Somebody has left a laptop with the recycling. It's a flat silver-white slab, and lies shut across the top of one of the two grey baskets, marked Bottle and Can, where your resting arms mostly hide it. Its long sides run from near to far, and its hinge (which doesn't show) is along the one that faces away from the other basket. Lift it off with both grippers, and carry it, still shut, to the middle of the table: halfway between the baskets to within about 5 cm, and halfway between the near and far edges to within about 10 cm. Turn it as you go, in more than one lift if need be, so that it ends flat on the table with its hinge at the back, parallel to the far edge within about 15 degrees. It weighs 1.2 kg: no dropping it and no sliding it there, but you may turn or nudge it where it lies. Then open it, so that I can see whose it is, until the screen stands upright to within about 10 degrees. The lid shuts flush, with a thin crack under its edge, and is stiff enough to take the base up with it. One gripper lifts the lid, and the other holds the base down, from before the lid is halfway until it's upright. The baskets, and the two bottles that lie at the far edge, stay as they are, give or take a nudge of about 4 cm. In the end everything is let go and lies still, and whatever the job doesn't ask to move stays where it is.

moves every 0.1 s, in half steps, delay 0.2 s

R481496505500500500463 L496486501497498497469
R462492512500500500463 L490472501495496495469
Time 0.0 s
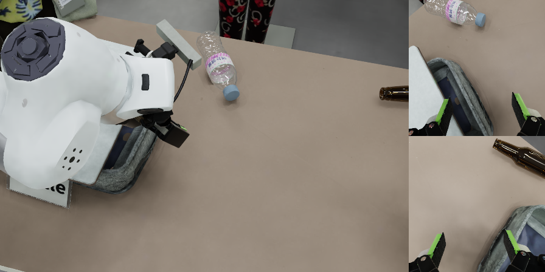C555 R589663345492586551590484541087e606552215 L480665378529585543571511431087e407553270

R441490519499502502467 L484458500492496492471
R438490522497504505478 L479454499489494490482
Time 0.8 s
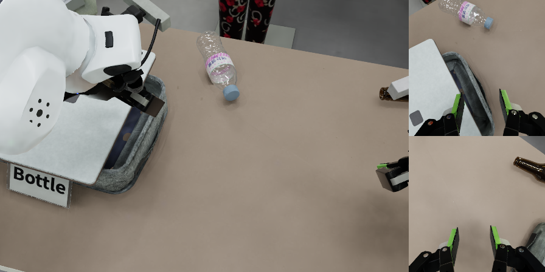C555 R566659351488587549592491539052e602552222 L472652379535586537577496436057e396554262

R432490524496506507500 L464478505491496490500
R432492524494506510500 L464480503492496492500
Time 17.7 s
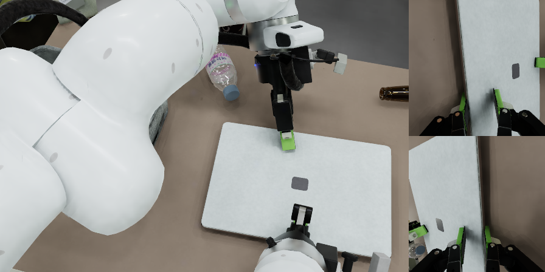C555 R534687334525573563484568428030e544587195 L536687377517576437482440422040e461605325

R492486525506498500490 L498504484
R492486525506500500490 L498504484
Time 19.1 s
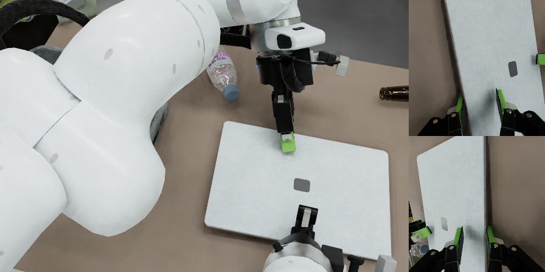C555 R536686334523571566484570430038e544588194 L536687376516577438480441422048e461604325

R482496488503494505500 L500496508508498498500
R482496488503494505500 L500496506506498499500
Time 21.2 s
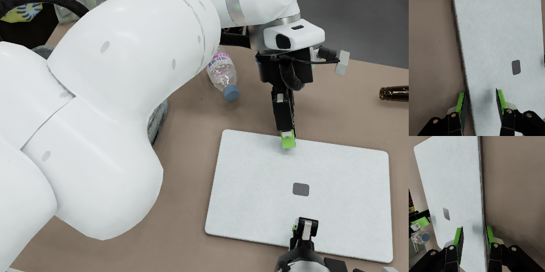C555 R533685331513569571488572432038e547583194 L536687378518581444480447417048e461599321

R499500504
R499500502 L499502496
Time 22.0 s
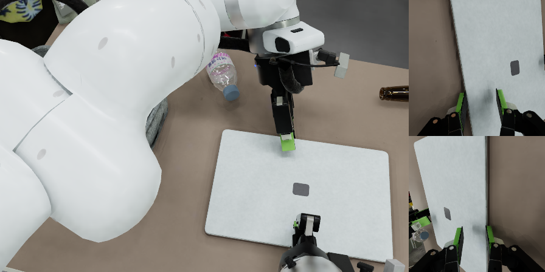C555 R534685332512570570488571431038e548582196 L536687377519582445480449417048e461597320

R502494514 L498500484
R502492516 L498498486
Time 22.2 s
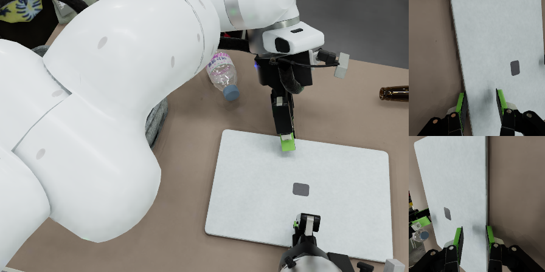C555 R534685332512570570488571431038e548582196 L536687377519582446480449416048e461596320

R502486516 L498498486
R502482516 L498498486
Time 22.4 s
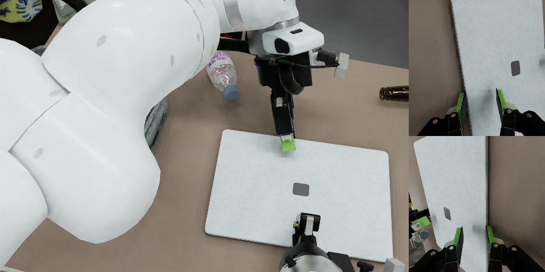C555 R534685332512571570488571430038e548581197 L536687377519582446480450416048e461596319

R502476514 L498498486
R502472514 L498498486
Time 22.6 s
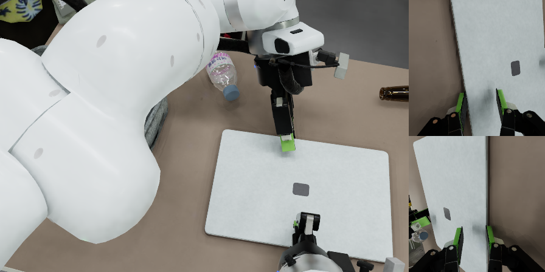C555 R534685332513571569488570430038e548581197 L536687377519582446480450416048e461596319

R502470514 L498498486
R502472514 L498498486
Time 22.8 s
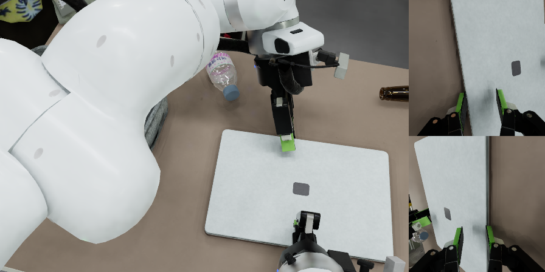C555 R534684332513571569488570430038e549581196 L536687377519582446480450416048e461596319

R502472514 L498498486
R502474514 L498498486
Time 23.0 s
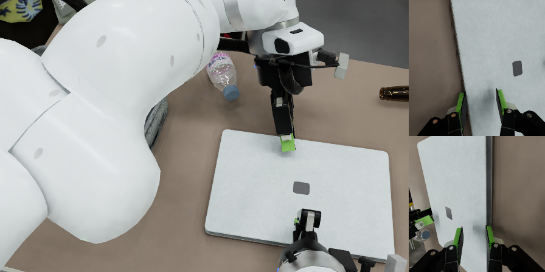C555 R534682332513571569488570430038e549580195 L536687377519582446480450416048e461596319

R501478512 L499498488
R502482510 L499498490
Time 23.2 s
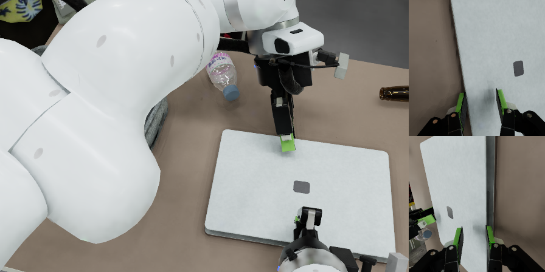C555 R534681332513571569488570430038e550580195 L536687377519582446480450416048e461596319

R501486504 L501498496
R500490498 L502498500
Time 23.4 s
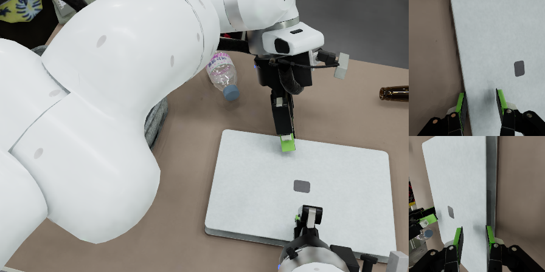C555 R534680332513571569488570430038e550580194 L536687377519582446480449416048e461596320

R498494492 L501498506
R498498490 L502500508
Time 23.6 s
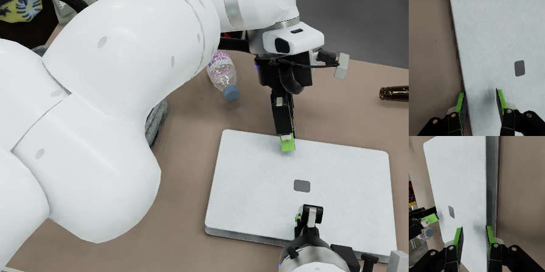C555 R534679332512570570488571431038e550580193 L536687377518581445480448417048e461597320

R502502493 L503500505
hold
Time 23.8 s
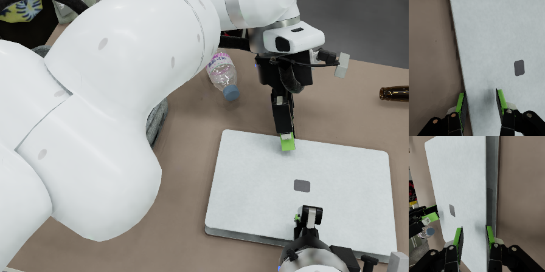C555 R533679331512570570488571431038e551580192 L536687378518581445480448417048e461598321

hold
hold
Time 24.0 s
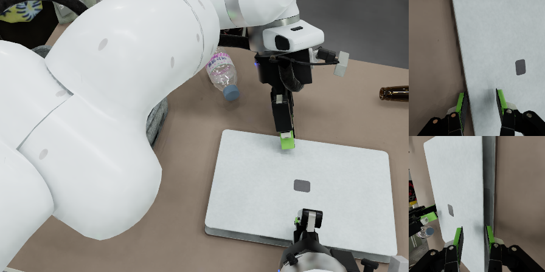C555 R534680331512570570488571431038e551580192 L536687378518581444480448417048e461598321

hold
R500502498502500500500 L495480497505498495529
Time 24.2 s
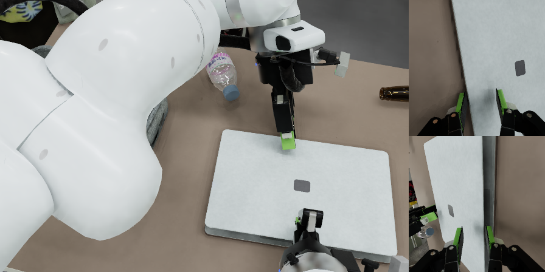C555 R534679331512570570488571431038e551580192 L536687378518581445480448417048e461598321

R499506496504498501500 L487462491510496489529
R499510496506500500500 L468454471514494484526
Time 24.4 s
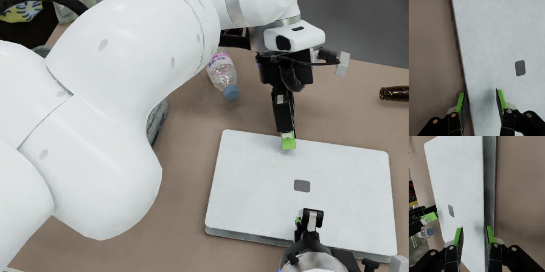C555 R534679331512570570488571431038e551581192 L536686378519581445479449417050e460596320

R501512498506500499500 L455464454515494486517
R500508500506500499500 L455480454513494488507
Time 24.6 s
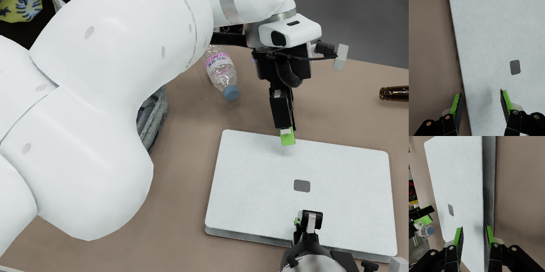C555 R534680330512569572488573432038e550582191 L534680377525583449478454414069e457587315

R498508500 L456484456512496489500
R500508502504500499500 L452486457512496489500
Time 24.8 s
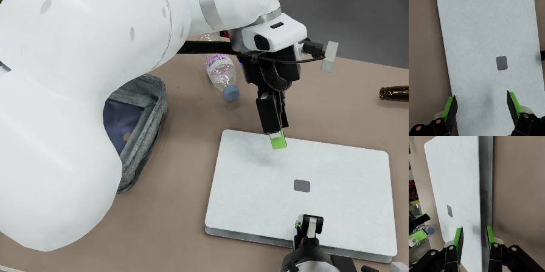C555 R534681330512567573489574434038e549583191 L529677372530584454478459411077e452577308

R501508504 L449490455510496491500
R500506506504500499500 L451492453510496491500
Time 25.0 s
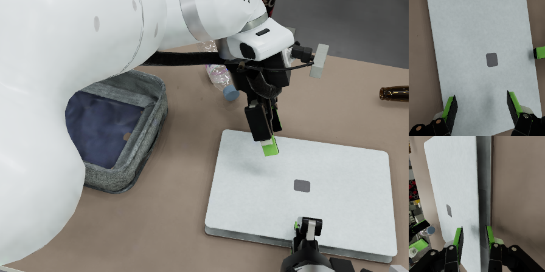C555 R534682330512567574489575434038e548584190 L525676368533584457478463410077e446570303

R500504506504500501500 L451494453510498491500
R500502508 L451498455510498491500
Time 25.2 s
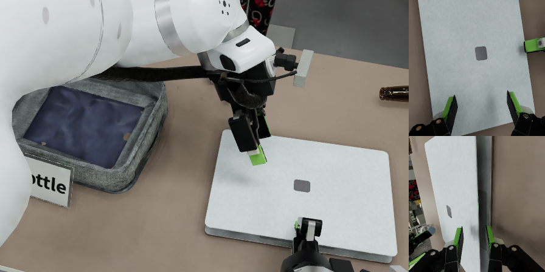C555 R534682331513565575489576436038e547585191 L519674362537584461478468408077e438564297

R500504506504500499500 L450498451510496491500
R500502506 L450500451510496491500
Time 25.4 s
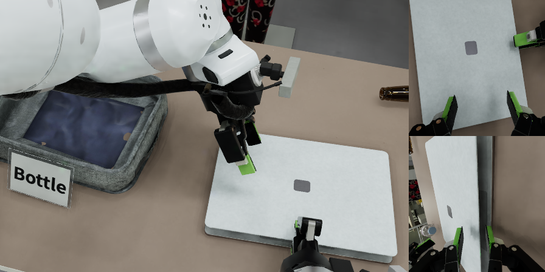C555 R534683332512564575489577436038e546586191 L514673358541584465478471407077e431560293

R500502508504502499500 L453504452508498492500
R501500510504502499500 L453504452510498491500
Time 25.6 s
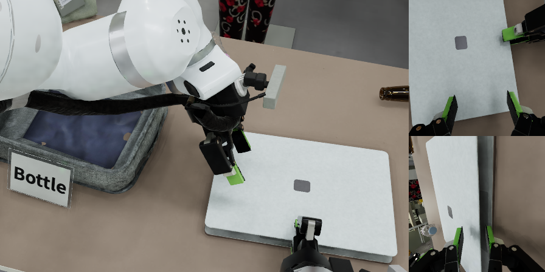C555 R534683332513564576490577437038e546587191 L509674353544584468478475406077e424557289

R501500510506500499500 L453508452510496491500
R500502506 L454510450510496491500
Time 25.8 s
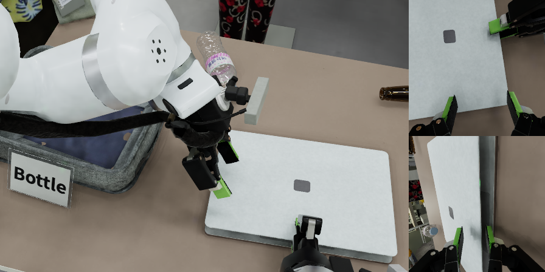C555 R534682333513563577490578438038e545588191 L506674350546584470478477405077e418555286

R501500504 L456514449512496489500
R501496504 L458520451513494486500
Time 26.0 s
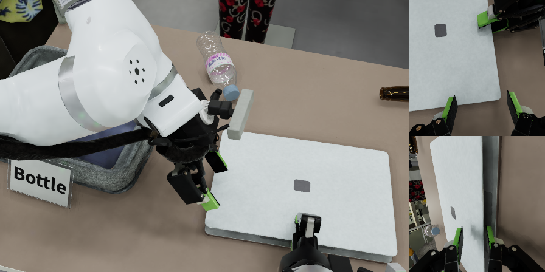C555 R534683334514561578490579439038e544589191 L501675345549583473479481404077e411554283

R499494502 L460524450511494487500
R499486502 L471526458511496487500
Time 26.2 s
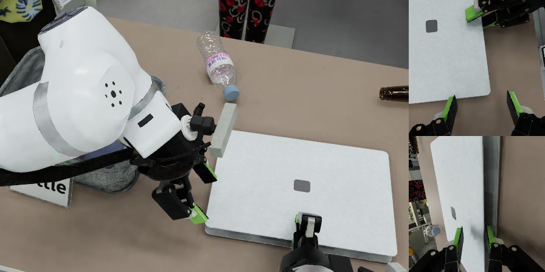C555 R535682334514561578490579440038e544589191 L497676340553582478480486403077e404553279

R498478500 L481530466513496486500
R500464502 L495526479510496491500
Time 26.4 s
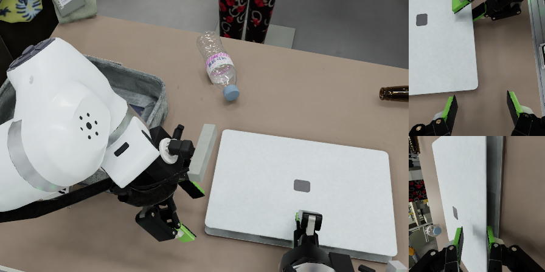C555 R534682334514561578490579440038e544589191 L493678336557580481481491402077e399554277

R499456504 L503512487
R500450506 L521500501
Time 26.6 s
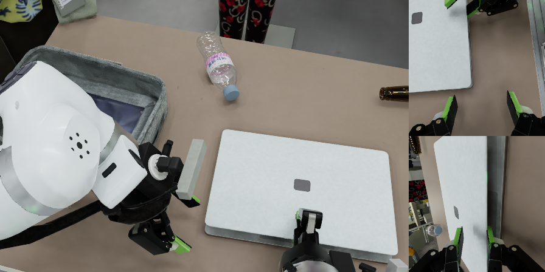C555 R535679335514561578490579439038e545588190 L492682333560579486483495402077e397554276

R501448510 L522508498
R501446512 L527518493
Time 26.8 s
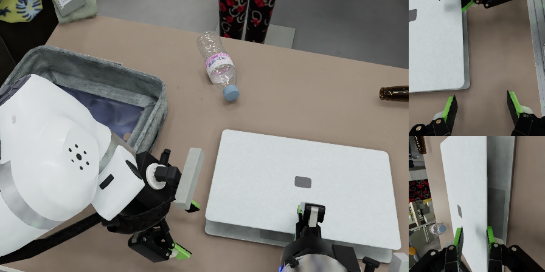C555 R535674335514561578490579439038e547586189 L494681333561578486483496402077e398554277

R502448516 L528516495
R502452516 L528516495
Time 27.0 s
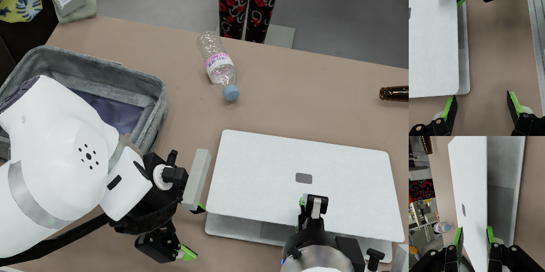C555 R535669336514561578490579439038e549585188 L496683332560578486482495402077e401554278

R502460516 L524514496
R501472512 L518510497
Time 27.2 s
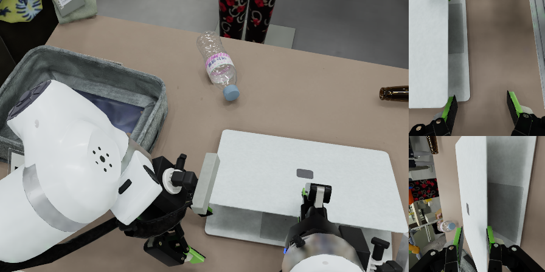C555 R535664338514562578490579439038e550583188 L500685332560578486482495402077e405553280

R501476510e500502498 L514510498
R501476510e499502496 L512510499
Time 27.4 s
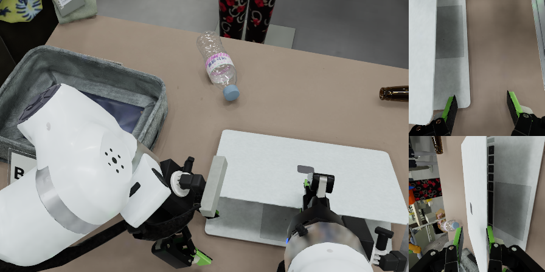C555 R535662339514562578490579439038e551583188 L501685331560578486482495402077e407553280

R501478510 L510512498
R500482508 L508512498
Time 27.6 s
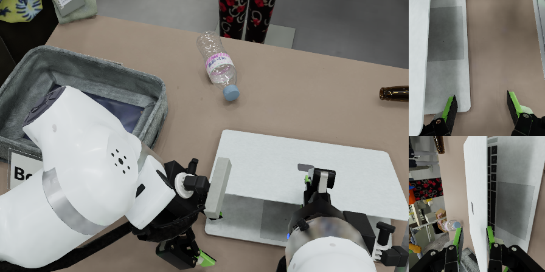C555 R535660340514562577490579439038e551583188 L503686331560578486482495402077e409553281

R500486506 L504510499
R499488504 L502508500
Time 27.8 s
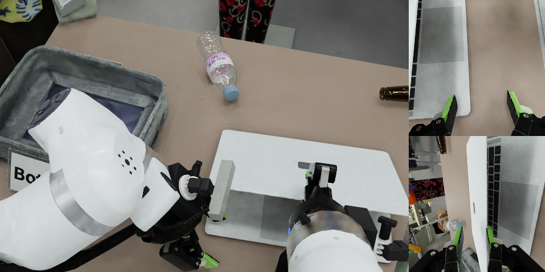C555 R536659340514562578490579439038e551583188 L504687331560578486482495402077e411554281

R499492502 L500508500
R499494502 L500506500
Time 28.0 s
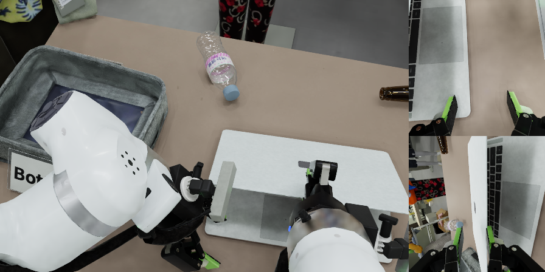C555 R536659341514562578490579439038e551583188 L504688331560578486482496402077e412554282

R499494502 L500506500
R499494502 L500504498
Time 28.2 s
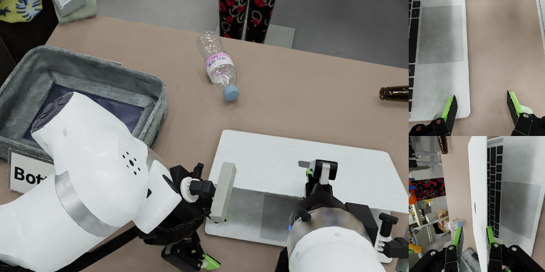C555 R536659341514562578490579439038e551583188 L504688331560578486482496402077e412554282

R499494502 L500504498
L500504498
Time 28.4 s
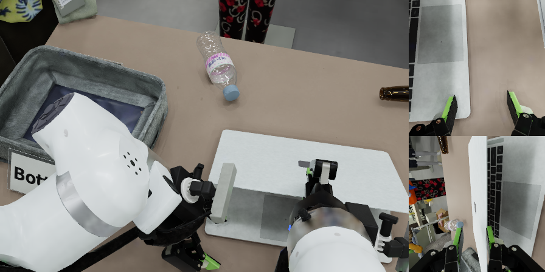C555 R536658341514561578490579439038e551582188 L504689331560578486482496402077e412554282

L500506500
L500506500
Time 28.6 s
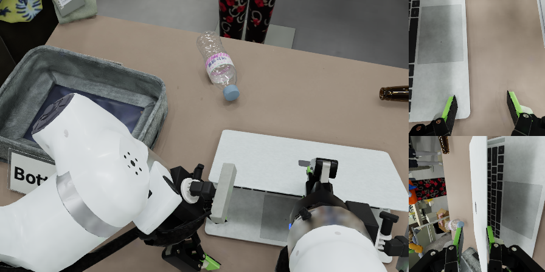C555 R536658341514561578490579439038e551582188 L504689331560578486482496402077e413554282

L500506500
L500506498
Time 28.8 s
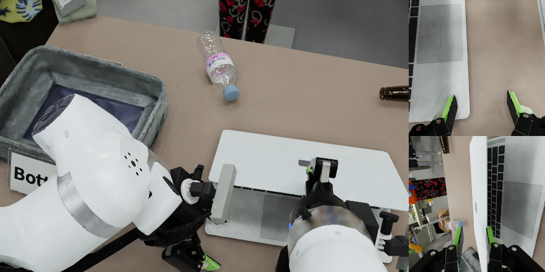C555 R536658341514561578490579439038e551582188 L504689331560579486483496402077e413554282

L498506499
L498506499
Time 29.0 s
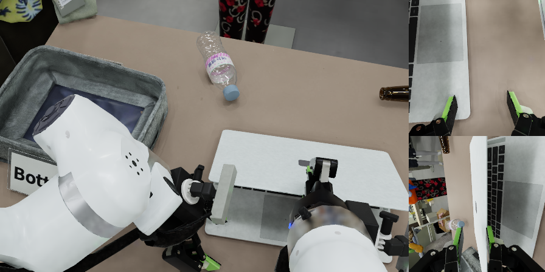C555 R535658341513561578490579439038e551582188 L504689331561578486483496402077e413554282

L498506499
L498506499
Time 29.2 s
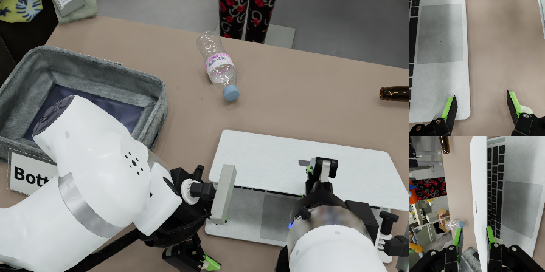C555 R535658341513561578490579439038e551582188 L504689331561578486483496402077e413554282

L498506499
L498506499
L498506499
L498506499
L498506499
R503494503 L498508499
R502486510 L498510499
R506470523 L498510499
R508458533 L497512497
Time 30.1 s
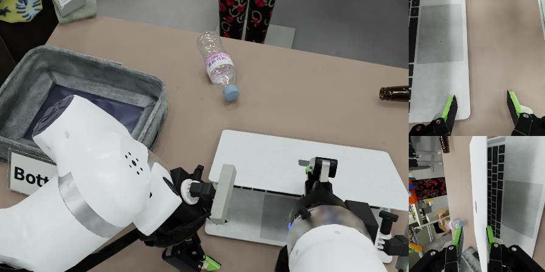C555 R536656342513562578490579439038e551582188 L504689331561578486483496402077e413554282

R509454543 L497512497
R511454549 L497512497
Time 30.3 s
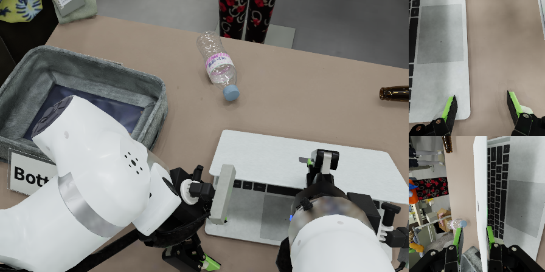C555 R536653344513561578490579439038e551581190 L504689331561578486483496402077e413554282

R512456555 L498512499
R514456561 L498512499
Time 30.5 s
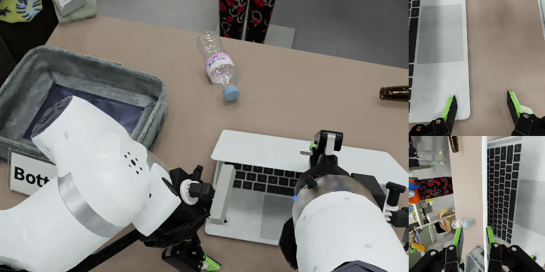C555 R537649349513561578490579439038e552579193 L504689331561578486483496402077e413554282

R514462562 L498512499
R515466564 L498512499
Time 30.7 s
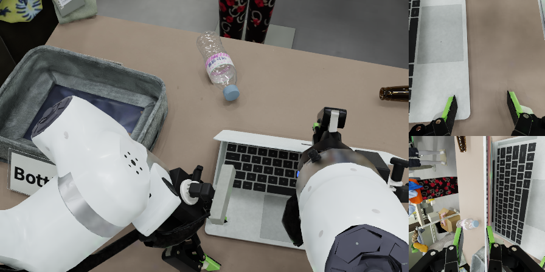C555 R538643356513561578490579439038e552577199 L504689331561578486483496402077e413554282

R515474564 L498512499
R515478564e489500554 L498512499
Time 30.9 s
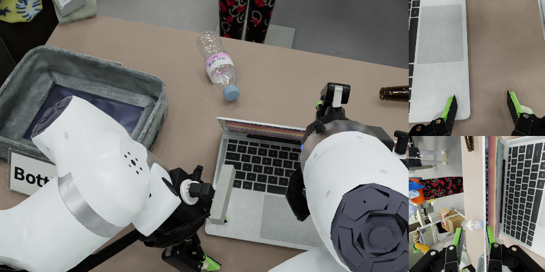C555 R539639362513561578490579439038e552575204 L504689331561578486483496402077e413554282

R508490539e490504532 L498512499
R507494533 L498512499
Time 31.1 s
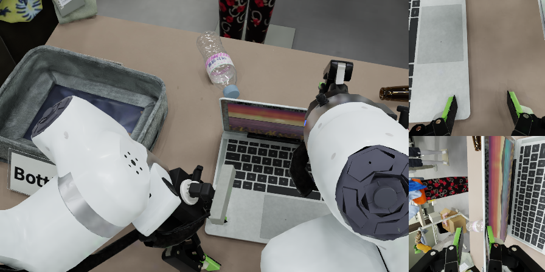C555 R540637367513561578490579440038e551575208 L504689331561578486483496402077e413554282

R506498531 L498512499
R509496541 L498512499
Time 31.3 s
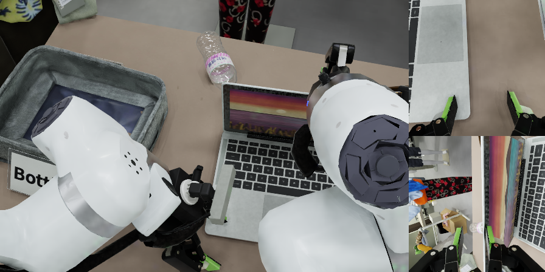C555 R541637370513561578490579439038e551575211 L504689331561578486483496402077e413554282

R508498537 L498512499
R505500526 L498512499
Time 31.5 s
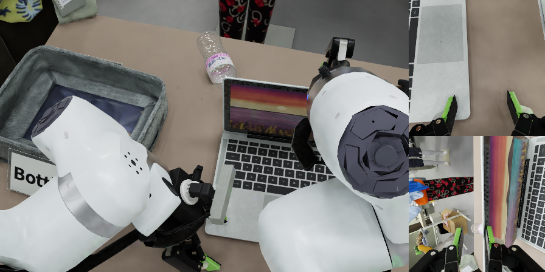C555 R542636375513561578490579440038e551574215 L504689331561578486483496402077e413554282

R504502517 L498512499
R504502517 L498512499
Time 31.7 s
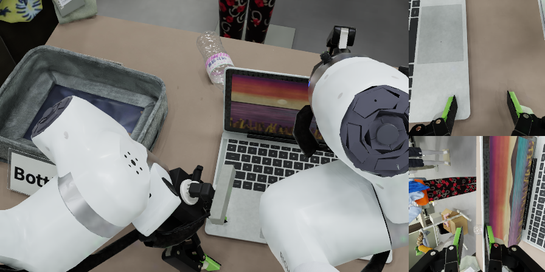C555 R542635377513561578490579440038e551574217 L504689331561578486483496402077e413554282

R503502514 L498512499
R503502514 L498512499
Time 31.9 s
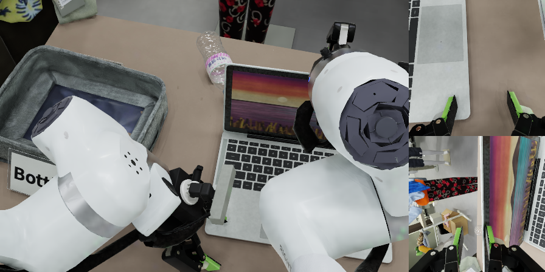C555 R542635378513561578490579439038e551574219 L504689331561578486483496402077e413554282

R503504514 L498512499
R503504518 L498512499
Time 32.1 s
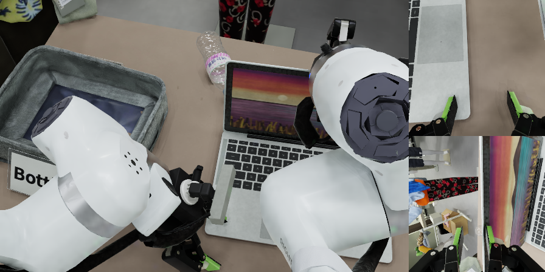C555 R543635379513561578490579439038e551574219 L504689331561578486483496402077e413554282

R503504514 L498512499
R501504506 L498512499
